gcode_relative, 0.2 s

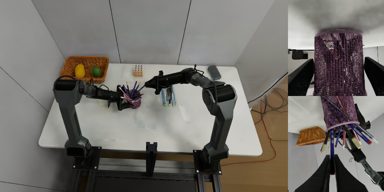R 357 1 160, 7 89 -46, -97 16 16, 6. L 326 99 53, 13 -86 -49, 99 16 -2, 84. Camera -191 -8 916, 53 3 -85, 3 -100 -1

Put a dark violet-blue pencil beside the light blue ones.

T1 G91 G1 X-12.0 Y-11.0 Z29.5 A-0.1 B-4.8 C2.6 S0.4
T2 G91 G1 X0.0 Y0.0 Z0.0 A0.0 B0.0 C0.0 S77.8
